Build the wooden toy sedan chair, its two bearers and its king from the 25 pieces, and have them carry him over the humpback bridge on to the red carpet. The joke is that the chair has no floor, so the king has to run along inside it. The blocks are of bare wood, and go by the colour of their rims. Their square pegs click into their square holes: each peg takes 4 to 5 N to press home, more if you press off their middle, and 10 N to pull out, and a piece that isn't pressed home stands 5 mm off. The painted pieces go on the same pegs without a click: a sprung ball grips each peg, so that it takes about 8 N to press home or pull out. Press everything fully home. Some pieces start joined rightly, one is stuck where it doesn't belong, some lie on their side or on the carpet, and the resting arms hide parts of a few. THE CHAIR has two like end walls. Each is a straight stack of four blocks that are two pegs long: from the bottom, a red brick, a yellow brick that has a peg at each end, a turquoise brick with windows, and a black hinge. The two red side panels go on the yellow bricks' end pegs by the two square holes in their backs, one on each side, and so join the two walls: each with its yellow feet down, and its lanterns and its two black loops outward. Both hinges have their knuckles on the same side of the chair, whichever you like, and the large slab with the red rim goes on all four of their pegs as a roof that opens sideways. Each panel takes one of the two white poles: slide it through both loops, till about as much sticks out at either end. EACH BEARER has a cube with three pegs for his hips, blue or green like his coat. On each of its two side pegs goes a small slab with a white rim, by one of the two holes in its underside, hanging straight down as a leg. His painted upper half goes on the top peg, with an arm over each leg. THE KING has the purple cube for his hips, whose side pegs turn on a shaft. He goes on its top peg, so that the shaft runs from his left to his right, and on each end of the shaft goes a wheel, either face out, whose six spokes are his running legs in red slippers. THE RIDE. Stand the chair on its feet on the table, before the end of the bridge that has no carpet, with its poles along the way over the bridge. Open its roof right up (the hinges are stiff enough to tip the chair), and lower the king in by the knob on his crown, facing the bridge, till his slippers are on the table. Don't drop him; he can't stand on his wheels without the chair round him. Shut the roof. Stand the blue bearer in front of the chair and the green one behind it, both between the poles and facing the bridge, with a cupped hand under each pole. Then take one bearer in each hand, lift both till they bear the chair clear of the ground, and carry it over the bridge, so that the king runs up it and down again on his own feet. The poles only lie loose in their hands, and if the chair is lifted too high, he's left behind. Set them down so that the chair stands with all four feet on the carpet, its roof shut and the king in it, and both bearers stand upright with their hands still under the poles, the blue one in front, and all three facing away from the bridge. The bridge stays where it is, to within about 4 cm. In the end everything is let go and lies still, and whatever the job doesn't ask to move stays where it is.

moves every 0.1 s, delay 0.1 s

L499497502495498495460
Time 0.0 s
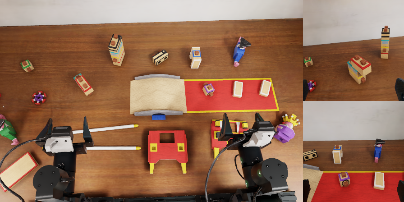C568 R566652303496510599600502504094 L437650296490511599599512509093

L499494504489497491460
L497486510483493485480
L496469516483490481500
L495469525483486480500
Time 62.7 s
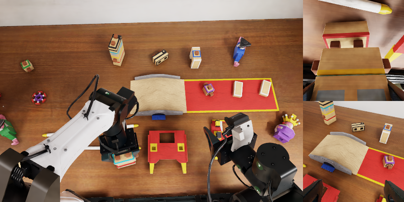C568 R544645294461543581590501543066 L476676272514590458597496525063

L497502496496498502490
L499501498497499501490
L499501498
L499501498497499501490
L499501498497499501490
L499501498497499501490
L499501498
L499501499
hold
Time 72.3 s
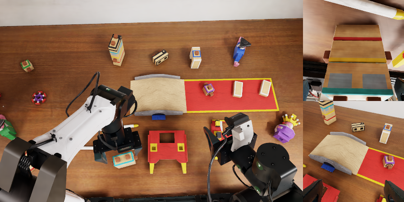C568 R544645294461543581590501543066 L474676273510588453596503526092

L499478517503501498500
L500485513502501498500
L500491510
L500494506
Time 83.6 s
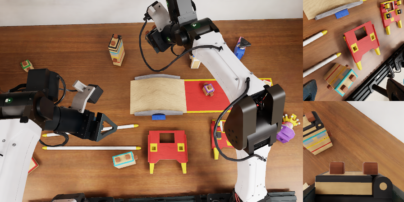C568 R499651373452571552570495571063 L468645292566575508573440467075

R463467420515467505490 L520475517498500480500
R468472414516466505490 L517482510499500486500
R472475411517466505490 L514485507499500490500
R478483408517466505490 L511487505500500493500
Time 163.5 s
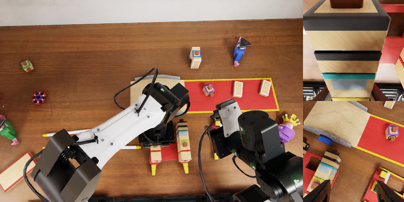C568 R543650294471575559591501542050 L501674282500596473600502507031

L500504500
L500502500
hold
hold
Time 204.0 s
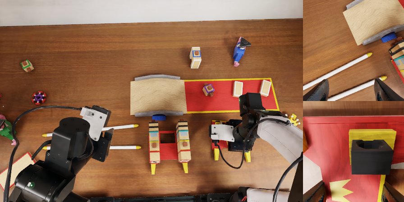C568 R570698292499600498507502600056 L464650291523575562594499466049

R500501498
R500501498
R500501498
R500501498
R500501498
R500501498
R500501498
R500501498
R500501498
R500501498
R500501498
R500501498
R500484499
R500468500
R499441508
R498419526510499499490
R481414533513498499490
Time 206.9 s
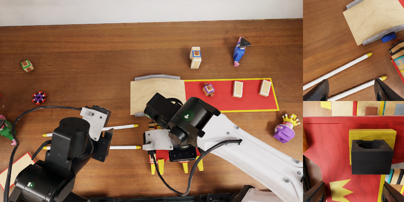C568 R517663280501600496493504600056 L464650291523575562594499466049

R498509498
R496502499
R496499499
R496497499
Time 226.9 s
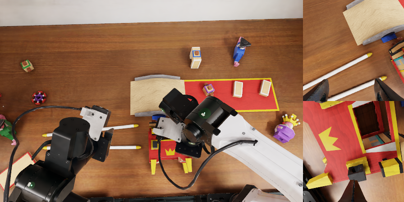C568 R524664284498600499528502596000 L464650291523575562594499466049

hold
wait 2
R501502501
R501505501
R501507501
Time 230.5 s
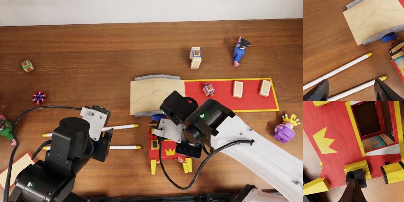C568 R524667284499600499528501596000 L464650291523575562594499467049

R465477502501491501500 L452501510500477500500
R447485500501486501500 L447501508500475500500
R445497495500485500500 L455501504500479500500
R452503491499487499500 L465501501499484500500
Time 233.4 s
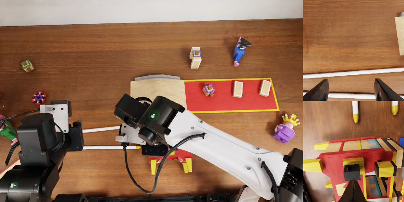C568 R500664284498600500506500600000 L440651294497575566600500505049

R501502499
R501501499
R502504499
R502507499
R502509499
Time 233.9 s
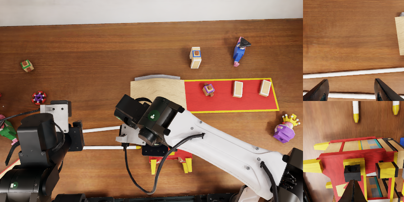C568 R500664283499600500506500600000 L440651294497575566600500505049

R502508499
R503508499499501498500
R503509498498501498500
R504510498498501497500
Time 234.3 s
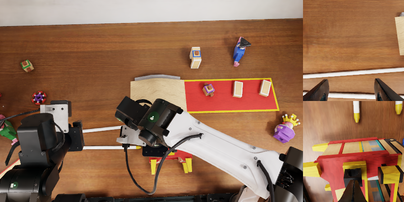C568 R500667283499600499506501600000 L440651294497575566600500505049

R505509497498501497500
R507513496497501495500
R509518495496501494500
R511521493495501493500
R513525492494501491500
R513525492494501491500
R512525492494501491500
R509518494496501494500
R506512496497501496500
R504505498499501498500
R501499500500501500500
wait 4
R504491502499506500500
R507481505498512499500
R513479511496525499540
R513480519497536500540
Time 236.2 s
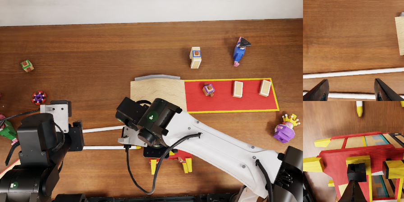C568 R503666282502600497510502599008 L440651294497575566600500505049

R518486521495544499540
R519489518494547499524
R518490517494548499514
R518490516494549498500
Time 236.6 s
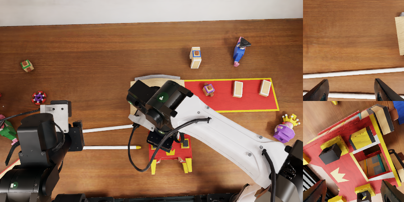C568 R510663288505600491548505587060 L440651294497575566600500505049

R518491515494549497500
R518492514494550497500
R518492513495548497500
R517492512495547496500
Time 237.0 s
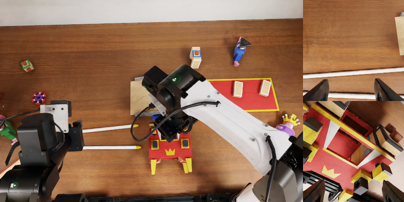C568 R518663292505598483583505556062 L440651294497575566600500505049

R514494509495542496500
R512497508496537497500
R508502505497529498500
R507506501497522499500
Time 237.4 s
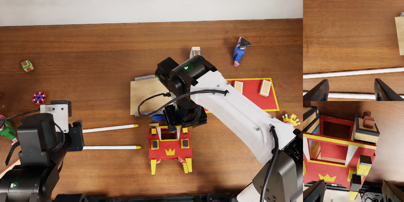C568 R524663294503597477598502520062 L440651294497575566600500505049

R505508498497515499500
R504507497498510500500
R502503499499507501500
R502500500499505501500
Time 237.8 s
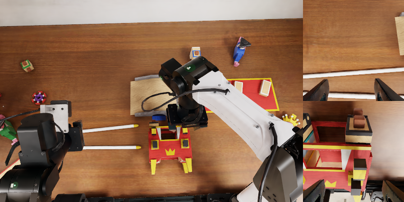C568 R525665293502597475600500508062 L440651294497575566600500505049

R502498500499504501500
R502498501500504501500
R502498501500504501500
R502498501500504501500
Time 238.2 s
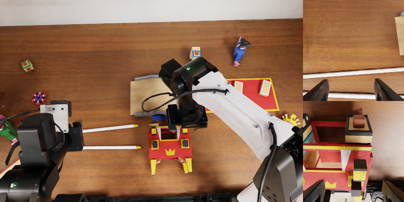C568 R525666293502597475600500507062 L440651294497575566600500505049

R503498500499504501500
R503498500499503501500
R503498500499503501500
R503498501500503501500
R503498501500503501500
R503498500499504501500
R503498500499504501500
R503508498500504501500
R503515496500504502500
R504513495499503501500
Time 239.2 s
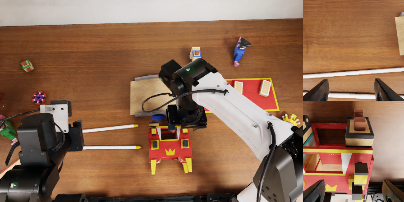C568 R525668293501597475600500506062 L440651294497575566600500505049

R503509495499503501500
R501508497500503502500
R502508496500503502500
R502505496500503502500
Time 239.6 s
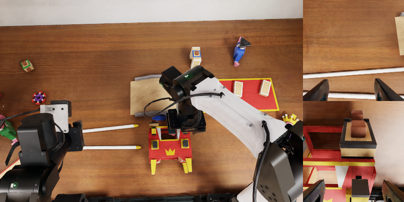C568 R526673292502597475600500506062 L440651294497575566600500505049

R501503496500503502500
R500502497501503502500
R500502497501503502500
R501500498501503502500
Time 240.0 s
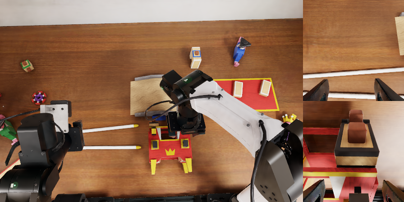C568 R526677291501597474600500506062 L440651294497575566600500505049

R501499498501503502500
R500499499501503502500
R500497499501503502500
R500495499501503502500
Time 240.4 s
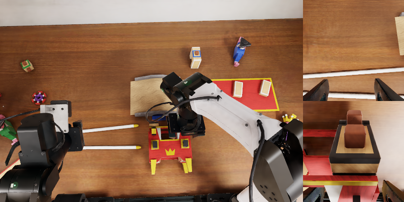C568 R526679291501597474600500505062 L440651294497575566600500505049

R500494499
R499494500
R499494500
R499494500
R499494500
R499494500
R499494500
R499494500
R500495500
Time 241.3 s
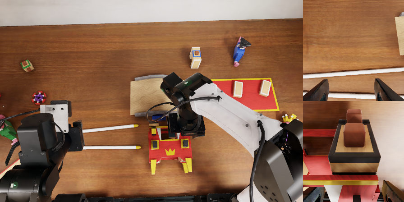C568 R526678290501597475600500504062 L440651294497575566600500505049

R500497500
hold
hold
hold
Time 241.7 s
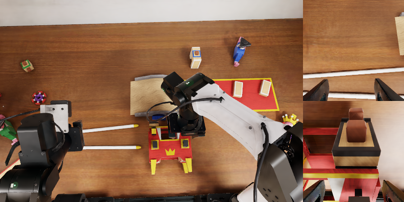C568 R526677290499597475600502503062 L440651294497575566600500505049

R501500500500500500460
R501500500500500500460
R501500500500499500460
R500500500499499500460
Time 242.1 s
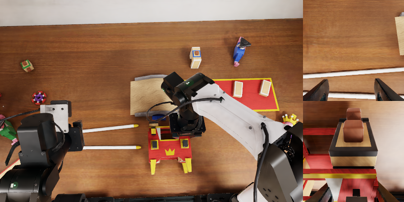C568 R526677290499597475600501503041 L440651294497575566600500505049

R500500500500499500460
R500500500500499500460
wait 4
R500486500
R500472501
R499456502502500502490
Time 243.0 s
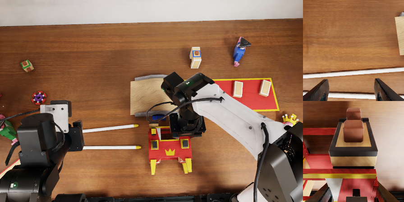C568 R527677289501596473600500503041 L440651294497575566600500505049

R493446510506500505490
R487448514511498513490
R484455514514496518490
R481470513513494523490
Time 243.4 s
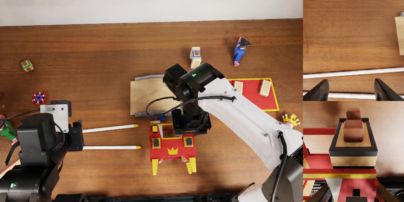C568 R527664289499597476600502504041 L440651294497575566600500505049

R477479514513492526490
R477488512511489526490
R480494505508487524490
R480495504509486524490
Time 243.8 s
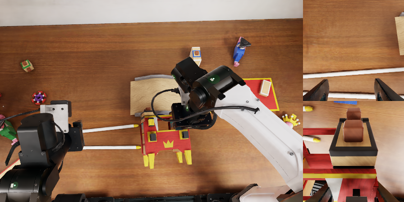C568 R521660295478597491597523512041 L440651294497575566600500505049

R479493505511486525490
R479489504512485525490
R479487504513484525490
R480486503514484524490
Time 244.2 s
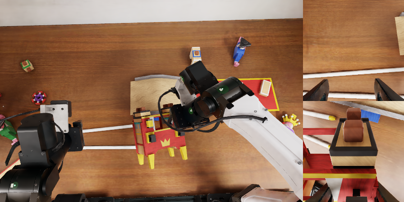C568 R517662298459591499588539528041 L440651294497575566600500505050

R481485502514484523490
R482484501515483523490
R483482501516483523490
R485481499517483522490
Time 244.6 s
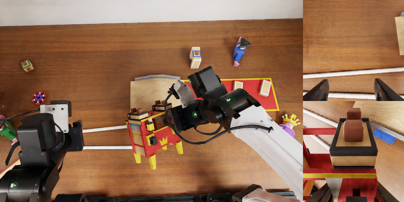C568 R513663301443582507575548546041 L440651294497575566600500505050

R485479497518482521490
R486478496518482521490
R487478495519482521490
R489478493520483520490
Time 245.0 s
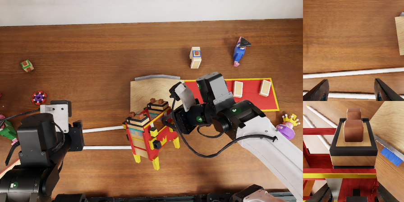C568 R510661302429570513559548565041 L440651294497575566600500505050

R490477491520483519490
R492477489520482518490
R493477489521482518490
R494478487522482517490
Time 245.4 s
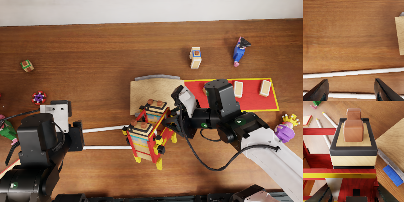C568 R509659302419556517543539581041 L440651294497575566600500505050

R495479485522483517490
R496480483522483516490
R498482481522483515490
R499486480522483513490
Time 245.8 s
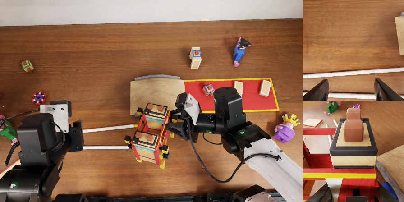C568 R509657299410541518529522593041 L440651294497575566600500505050

R500489479522484513490
R499500483516487510490
R499511486509490508490
R498515491503492505490
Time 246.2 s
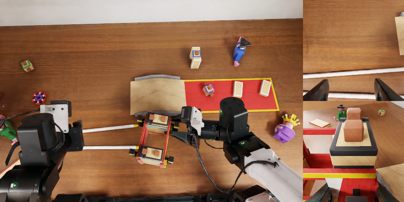C568 R509658295405528516517502599041 L440651294497575566600500505050

R499517494498494503490
R498509496498495503490
R498502497499496504490
R498498497499496504490
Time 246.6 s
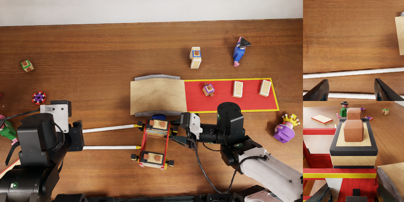C568 R509664294405528514514500599041 L440651294497575566600500505050

R499496497498496503490
R499495497498496503490
R498494497499496503490
R498493498499496504490
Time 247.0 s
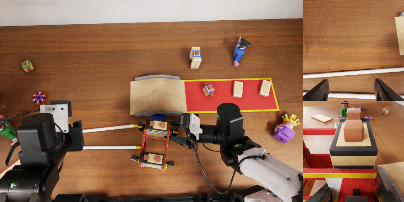C568 R509665293405528513514501599041 L440651294497575566600500505050

R498493498499496504490
R498493498499496504490
R498494498499496504490
R498494498499496503490
R498494498498497503490
R498494498498497503490
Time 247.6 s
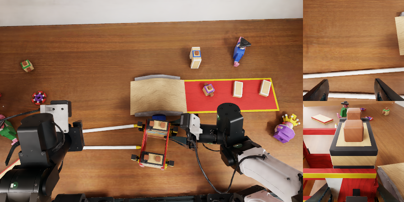C568 R509664294405527513514500599041 L440651294497575566600500505050

R498494498499497503490
R498494498498497503490
R498500498498496504490
R498505498498496504490
R498507497497497504490
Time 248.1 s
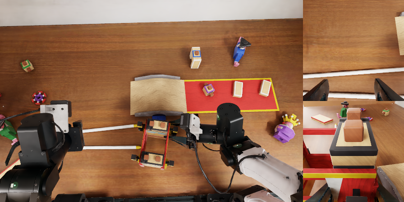C568 R509665294405527514514499599041 L440651294497575566600500505050

R499507496496497503490
R499505497496497503490
R499505497496497503490
R499505497497497503490
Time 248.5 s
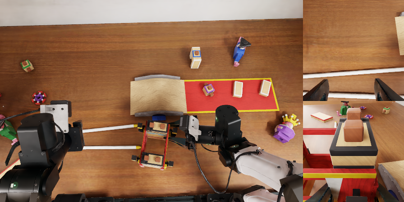C568 R509669294405527513514499599041 L440651294497575566600500505050

R499505497497497503490
R499506497497497503490
R499507497496497502490
R500506497496498501490
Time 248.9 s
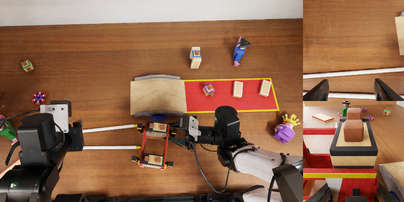C568 R509669294404525512513499599041 L440651294497575566600500505050

R500505497497498501490
R500504497497498501490
R500505496497498501490
R500504497497498500490
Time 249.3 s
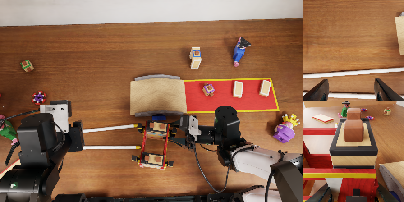C568 R509670294404524512513500599041 L440651294497575566600500505050

R500504497497498500490
R500504497498498500490
R500504497
R500503497
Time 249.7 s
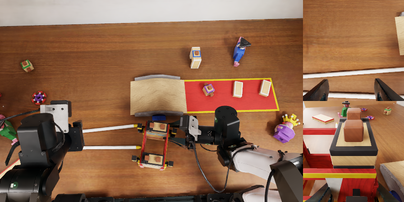C568 R509670294404524512513501599041 L440651294497575566600500505050

R500503497
R500504497
R500503497
R500504497
R500503497
R500503497
R500503497
R500503497
R500503497
R500503497
R500503498
R500503498
R499503499
